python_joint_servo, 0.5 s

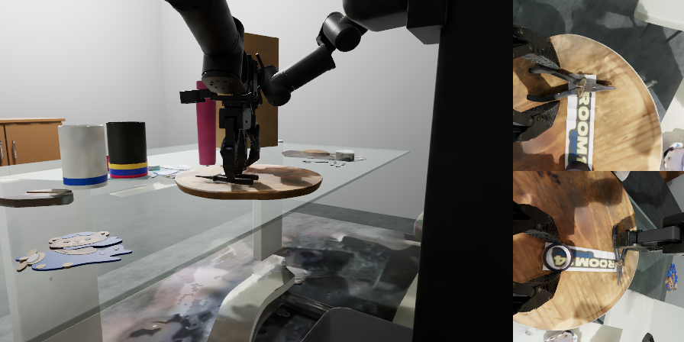R joints -33 -18 53 -50 14 -19 65, 345 -22 34, -27 59 -76, 91 42 0, 50. L joints -25 41 -73 -104 121 3 72, 249 114 30, 1 0 -100, 37 -93 0, 55. Camera -242 757 193, 55 -82 -18, -83 -56 0
right.servo_j([-0.572, -0.314, 0.931, -0.871, 0.251, -0.323, 1.139])
right.gripper.move(0.050)
left.servo_j([-0.430, 0.719, -1.276, -1.808, 2.106, 0.055, 1.254])
left.gripper.move(0.055)

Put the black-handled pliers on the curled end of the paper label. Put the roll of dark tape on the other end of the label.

right.servo_j([-0.531, -0.445, 0.882, -1.160, 0.210, -0.174, 1.230])
right.gripper.move(0.074)
left.servo_j([-0.438, 0.784, -1.244, -1.958, 2.147, 0.034, 1.351])
left.gripper.move(0.077)
